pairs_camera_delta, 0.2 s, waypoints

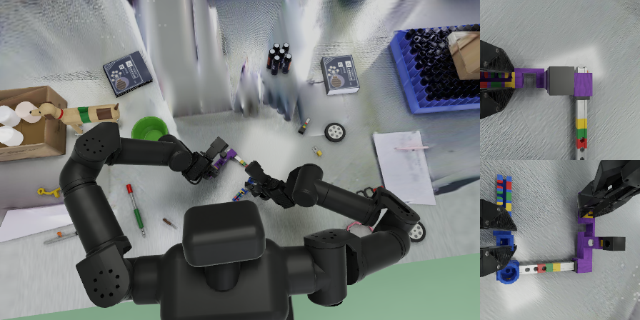R 44 84 1192, -40 -7 91, 67 -70 24, 20. L -108 41 1238, 18 9 98, 74 64 -19, 20. Camera 1224, -1 -30 -96

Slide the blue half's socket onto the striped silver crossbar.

R: position x=-4 y=-5 z=+1 rotation rx=+0.1 ry=+0.1 rz=-0.1 grip=-20 | L: position x=+0 y=+0 z=+0 rotation rx=+0.0 ry=+0.0 rz=-0.1 grip=-20
